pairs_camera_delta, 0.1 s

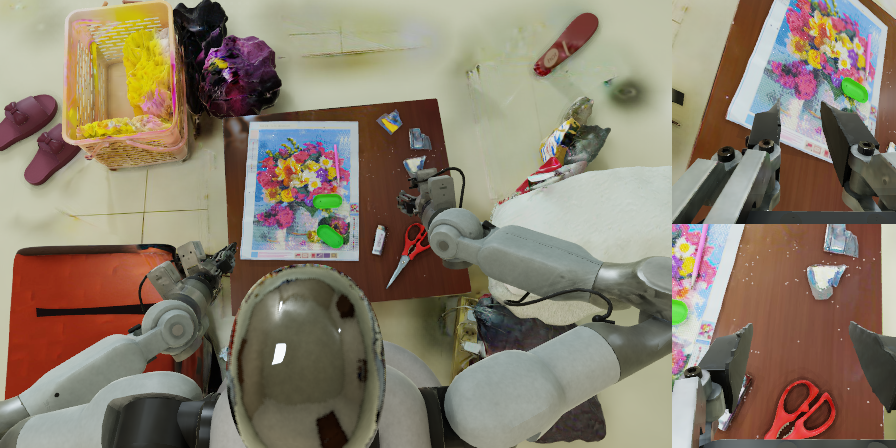R 183 -79 1304, -11 -33 94, 98 -18 5, 60. L -237 52 1262, 20 -43 88, 84 -39 -38, 25. Camera 1397, -1 -31 -95

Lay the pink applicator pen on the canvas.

done
